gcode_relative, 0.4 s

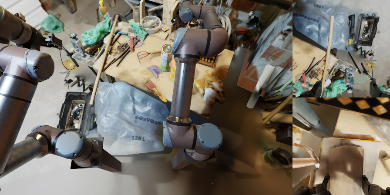R 837 -326 37, 0 1 -100, -97 25 0, 60. L 372 371 426, 47 1 -88, 0 100 1, 87. Camera -177 -30 962, 47 -1 -89, -5 -100 -2

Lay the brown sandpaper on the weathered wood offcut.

T1 G91 G1 X-0.5 Y0.0 Z0.2 A0.0 B0.0 C0.0 S20.2
T2 G91 G1 X0.0 Y0.0 Z0.0 A0.0 B0.0 C0.0 S87.6
